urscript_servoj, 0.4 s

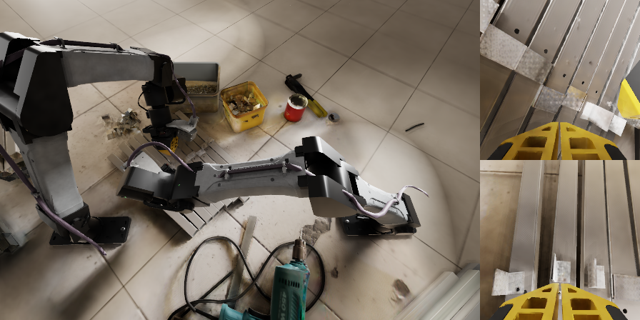R joints 85 147 124 -26 26 25, 126 229 51, 48 56 -68, 77 -64 1, 0. L joints -32 123 91 -88 21 76, 217 198 59, -58 -6 -81, -80 22 56, 0. Camera -82 -4 559, 47 -2 -88, -3 -100 1
servoj([1.4851, 2.5628, 2.1639, -0.4528, 0.4476, 0.4281]) # right
rq_move(254) # right
servoj([-0.5506, 2.1488, 1.5968, -1.5434, 0.3685, 1.3180]) # left
rq_move(255) # left

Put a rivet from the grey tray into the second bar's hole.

servoj([1.4843, 2.5764, 2.1446, -0.4495, 0.4413, 0.4230]) # right
rq_move(255) # right
